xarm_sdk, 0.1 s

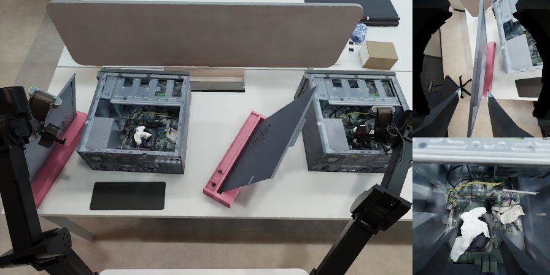R 529 -605 114, 62 0 -78, -1 -100 -1, 67. L 404 460 349, 52 35 -78, -20 -83 -51, 50. Camera -4 -2 999, 50 -1 -86, 0 -100 1
right.set_servo_cartesian([528.7, -605.1, 114.4, -179.1, -38.4, -1.1])
right.set_gripper_position(651)
left.set_servo_cartesian([404.2, 459.6, 349.2, -146.6, -21.2, -26.9])
left.set_gripper_position(485)

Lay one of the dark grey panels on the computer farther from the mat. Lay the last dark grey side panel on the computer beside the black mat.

right.set_servo_cartesian([522.9, -603.3, 145.4, -179.5, -38.9, -0.7])
right.set_gripper_position(654)
left.set_servo_cartesian([404.2, 459.6, 349.1, -146.6, -21.1, -26.9])
left.set_gripper_position(480)
